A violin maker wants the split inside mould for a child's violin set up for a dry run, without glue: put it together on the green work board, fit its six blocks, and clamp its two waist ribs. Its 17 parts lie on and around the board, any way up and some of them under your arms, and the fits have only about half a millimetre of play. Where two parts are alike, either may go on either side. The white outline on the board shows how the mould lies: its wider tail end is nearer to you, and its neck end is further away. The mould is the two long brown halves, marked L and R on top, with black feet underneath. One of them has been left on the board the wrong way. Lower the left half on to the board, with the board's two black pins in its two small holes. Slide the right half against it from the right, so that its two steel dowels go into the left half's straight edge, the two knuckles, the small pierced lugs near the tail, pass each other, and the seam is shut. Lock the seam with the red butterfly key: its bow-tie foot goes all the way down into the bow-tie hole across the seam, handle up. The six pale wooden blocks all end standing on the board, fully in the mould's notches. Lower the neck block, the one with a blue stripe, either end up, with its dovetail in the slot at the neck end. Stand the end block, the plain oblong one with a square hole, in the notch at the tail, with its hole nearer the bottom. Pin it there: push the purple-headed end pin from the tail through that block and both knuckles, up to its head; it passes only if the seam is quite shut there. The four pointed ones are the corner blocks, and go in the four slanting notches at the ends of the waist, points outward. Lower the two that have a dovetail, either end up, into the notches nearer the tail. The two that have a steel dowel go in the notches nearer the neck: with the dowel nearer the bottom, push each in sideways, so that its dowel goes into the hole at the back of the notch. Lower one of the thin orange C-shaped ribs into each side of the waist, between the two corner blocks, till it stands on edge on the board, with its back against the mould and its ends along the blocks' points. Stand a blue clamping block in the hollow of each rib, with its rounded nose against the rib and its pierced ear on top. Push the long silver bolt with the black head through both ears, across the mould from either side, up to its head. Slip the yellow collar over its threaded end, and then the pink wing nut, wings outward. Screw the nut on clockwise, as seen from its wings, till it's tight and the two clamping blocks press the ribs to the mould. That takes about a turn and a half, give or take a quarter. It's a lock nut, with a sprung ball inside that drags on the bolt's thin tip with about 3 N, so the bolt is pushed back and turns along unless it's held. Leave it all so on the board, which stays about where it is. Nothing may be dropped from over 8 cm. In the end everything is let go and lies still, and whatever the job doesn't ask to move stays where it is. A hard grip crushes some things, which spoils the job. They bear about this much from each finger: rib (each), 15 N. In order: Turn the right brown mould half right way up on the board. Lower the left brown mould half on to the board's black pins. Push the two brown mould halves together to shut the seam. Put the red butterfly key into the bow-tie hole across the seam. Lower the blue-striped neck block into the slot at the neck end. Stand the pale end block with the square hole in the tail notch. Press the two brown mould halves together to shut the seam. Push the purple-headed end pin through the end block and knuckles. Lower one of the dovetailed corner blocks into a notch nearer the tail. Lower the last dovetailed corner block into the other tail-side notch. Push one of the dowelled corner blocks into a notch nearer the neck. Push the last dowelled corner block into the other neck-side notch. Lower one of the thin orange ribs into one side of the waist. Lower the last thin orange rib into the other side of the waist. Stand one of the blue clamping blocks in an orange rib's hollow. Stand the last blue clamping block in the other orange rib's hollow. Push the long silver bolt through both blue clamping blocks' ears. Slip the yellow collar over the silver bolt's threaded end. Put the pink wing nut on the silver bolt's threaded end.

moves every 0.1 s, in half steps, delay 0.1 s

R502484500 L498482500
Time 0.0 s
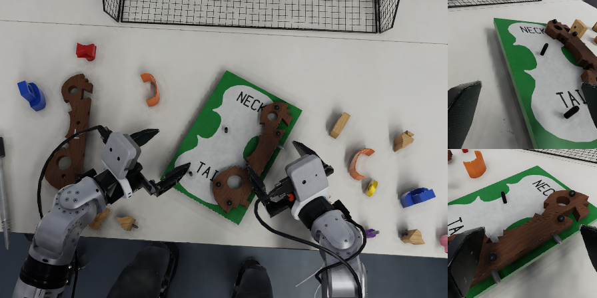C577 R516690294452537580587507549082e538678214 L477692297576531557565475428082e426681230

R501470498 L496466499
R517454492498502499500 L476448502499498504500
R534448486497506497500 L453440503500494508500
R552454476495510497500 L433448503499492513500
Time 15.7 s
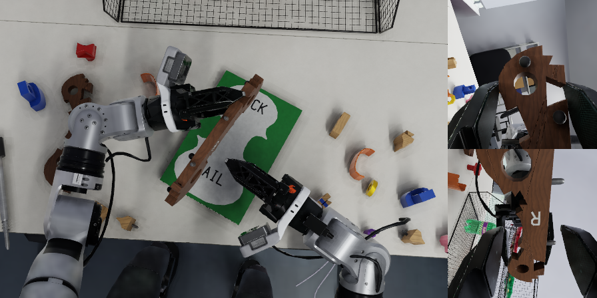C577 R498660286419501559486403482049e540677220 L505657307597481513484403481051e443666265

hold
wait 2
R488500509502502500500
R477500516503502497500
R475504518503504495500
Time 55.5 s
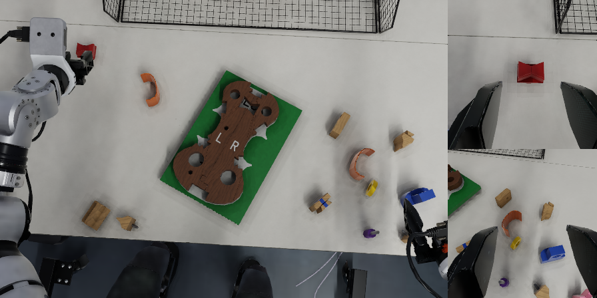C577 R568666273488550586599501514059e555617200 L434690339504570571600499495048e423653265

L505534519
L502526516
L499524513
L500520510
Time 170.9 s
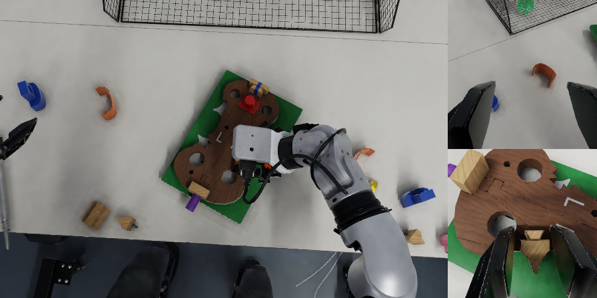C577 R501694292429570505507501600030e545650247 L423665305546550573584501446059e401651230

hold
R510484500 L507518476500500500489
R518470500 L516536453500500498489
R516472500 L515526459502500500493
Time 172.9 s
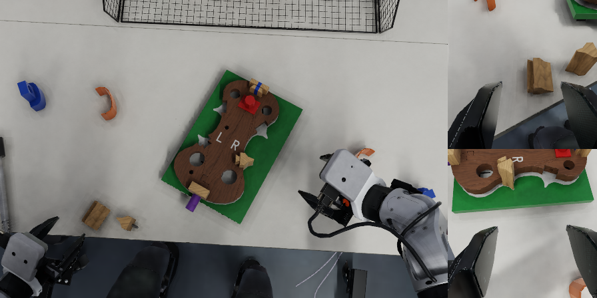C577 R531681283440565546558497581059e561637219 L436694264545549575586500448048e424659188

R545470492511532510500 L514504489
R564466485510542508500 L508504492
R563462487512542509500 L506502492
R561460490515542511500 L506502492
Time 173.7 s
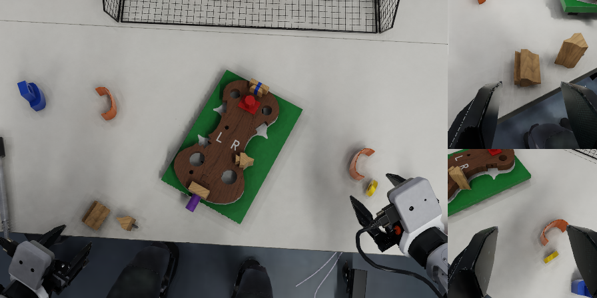C577 R553672277465556575590498544059e558622205 L438696262547549574585498447048e426658186

R545482492508528506500
R545486490505526505500
R552484486505530503500
R537490489505522503500
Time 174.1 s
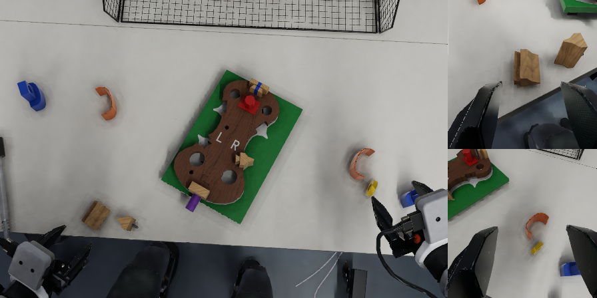C577 R558669276473553581595499532059e556618204 L438696262547549574585498447048e426658186

R533492490503518503500
R531492491502516501500
R533492490502516500500
R531492493502516500500
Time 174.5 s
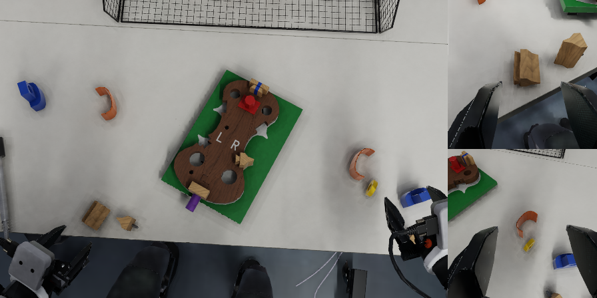C577 R562668274480551584597501523059e555616203 L438696261547549574585498447048e426658186

R529494493502514500500
R529492491502514500500
R529492491502514500500
R527492492502512500500 Le492492500
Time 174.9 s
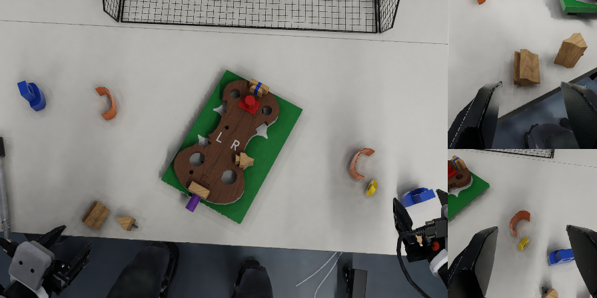C577 R565667273484550585599502517059e554615203 L438696261547549574585498447048e426658186

R519496495502508500500 Le492492500
R516496496501506498500
R514496497
R514496497
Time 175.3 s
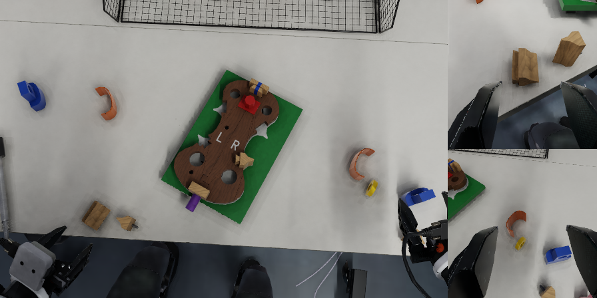C577 R566667273486550586599503514059e554615203 L438696261547549573585499447048e425657186

R512496497
R510498498
R508500498
R506500499
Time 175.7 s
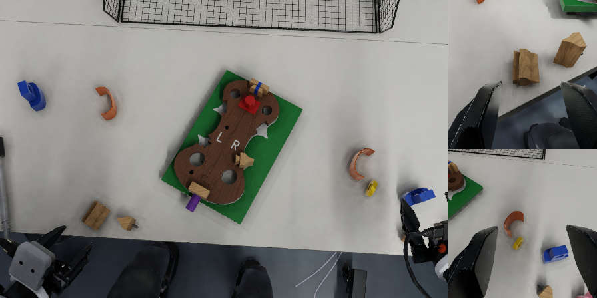C577 R567666273488549586599502513059e554614203 L438696261547549574585498447048e425657186

hold
hold
hold
L504512509
L508524519500500502500
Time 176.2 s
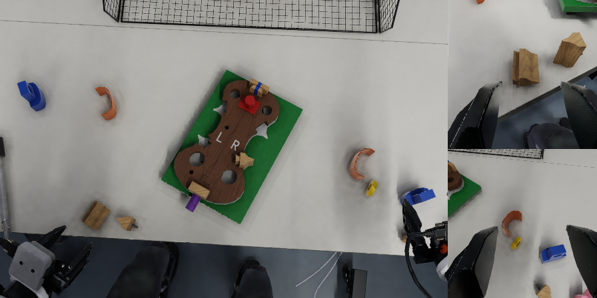C577 R568666273489550586599501512059e554614203 L439696262547548574585498447048e425658187

L509532522
L508534517
L507528511
L506524509
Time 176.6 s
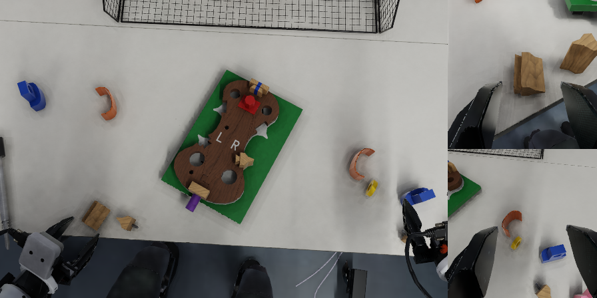C577 R568666273489550586599501512059e554614203 L441700266547548574585498447048e425662190

L504520509
L504518509
L504514507
L506514507
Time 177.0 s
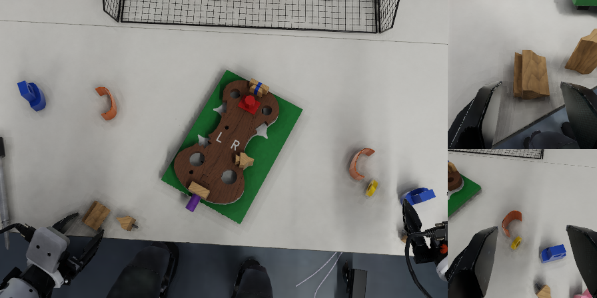C577 R568666273489550586599501512059e554614203 L441703267547548574585498447048e425664191

L506516507
L505512505
L502508501500502502470
L500504502500502502470
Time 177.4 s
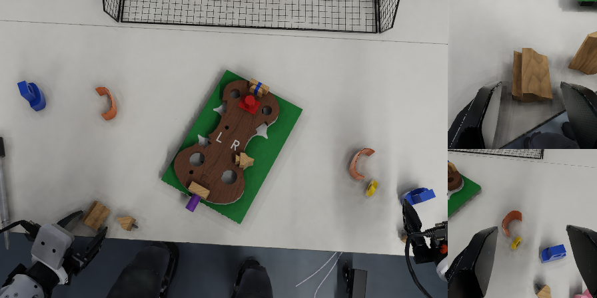C577 R568666273489550586599501512059e554614203 L442704268547549574585498447042e425666192

L500502502500502502482
L500500502500500502489
L502500500500500502489
L502500500500500502489
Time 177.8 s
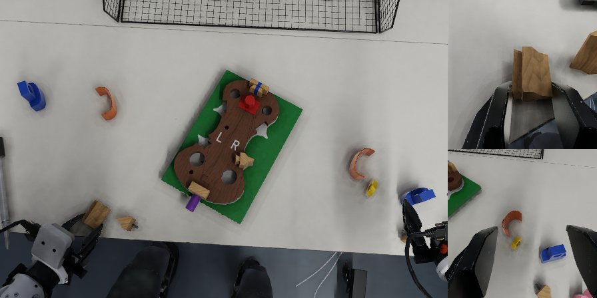C577 R568666273489550586599501512059e554614203 L442705268547549574585499447030e425666193

hold
hold
hold
hold
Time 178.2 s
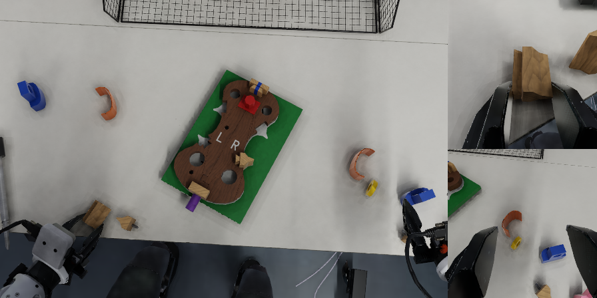C577 R568666273489550586599501512059e554614203 L442705268547549574585499447030e425666192

L500484500
L500466500
L503446505509506502490
L509436512516510500490
L518440516527520502490
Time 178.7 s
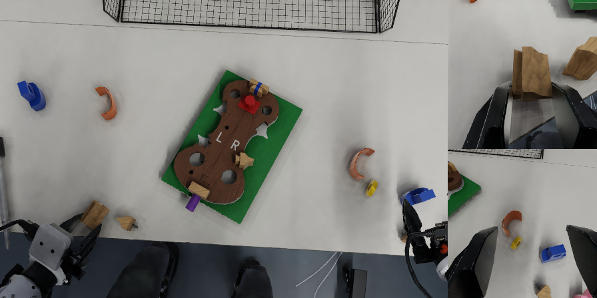C577 R568666273489550586599501512059e554614203 L443700268547548574584501446030e424664192

L523446519534526504490
L518466514526518504490
L506486507514508505490
L499496502
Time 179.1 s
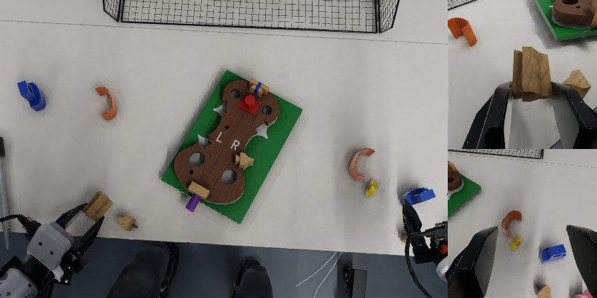C577 R568666273489550586599501512059e554614203 L446692271555538575577511438030e423664193

hold
hold
L508486508515510503490
L518476514526520504490
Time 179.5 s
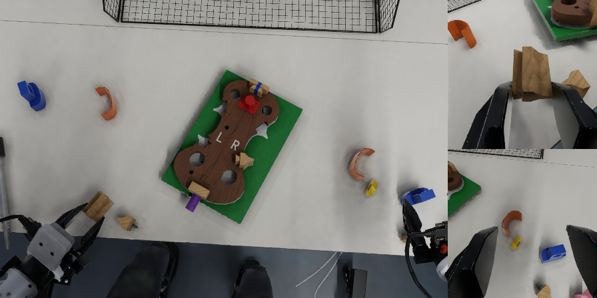C577 R568666273489550586599501512059e554614203 L446692271555537574576513437030e423665193

L524472517535528508490
L524474515537530510490
L524476515537530510490
L524478513537528510490
